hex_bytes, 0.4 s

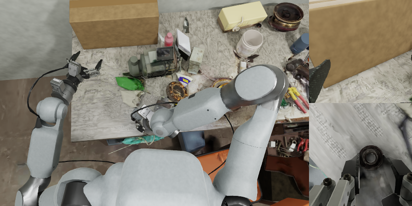R -55 1080 246, -30 93 22, 56 -1 83, 33. L -259 911 502, 35 26 90, 93 0 -37, 100. Camera 1093, 1 95 30, 100 -2 0

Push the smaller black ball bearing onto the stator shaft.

8C88AE4A37F480684AFF1800800800800800800000
